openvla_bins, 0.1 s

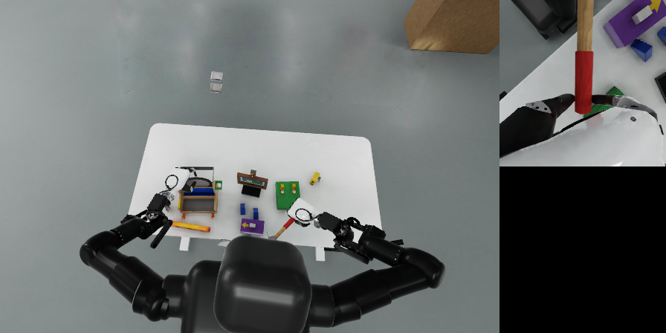R 180 219 1103, -19 48 85, -72 -66 22, 18, tips -19 118 200, -20 163 220, -32 110 174, -53 115 167, -72 125 156. L -240 57 1174, 62 8 78, 8 -100 4, 21, tips 30 116 189, 33 174 200, 39 126 148, 60 131 142, 82 134 135. Camera 1247, 1 -41 -91

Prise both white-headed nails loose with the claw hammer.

127 126 127 118 129 138 0 128 128 128 128 128 128 128 128 128 128 128 128 128 128 128 118 126 116 123 118 137 81 128 128 128 128 128 128 128 128 128 128 128 128 128 128 128
